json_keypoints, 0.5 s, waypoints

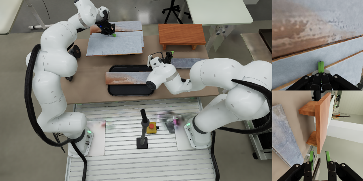R 443 -254 167, 81 -51 -29, 33 -2 94, 32. L 663 141 156, -1 -50 -87, -2 -87 50, 0. Camera -229 18 1069, 42 -1 -91, -6 -100 -2
{"right": {"points": [345.9, -192.8, 202.0, 434.4, -253.6, 142.2, 451.7, -254.5, 191.7]}, "left": {"points": [663.9, 201.4, 259.9, 662.9, 132.7, 161.0, 663.3, 150.3, 150.9]}}

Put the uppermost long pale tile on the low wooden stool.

{"right": {"points": [341.4, -114.4, 182.8, 436.4, -174.8, 133.7, 447.9, -175.4, 184.6]}, "left": {"points": [661.0, 201.3, 258.6, 658.7, 132.2, 160.1, 659.1, 149.4, 150.0]}}
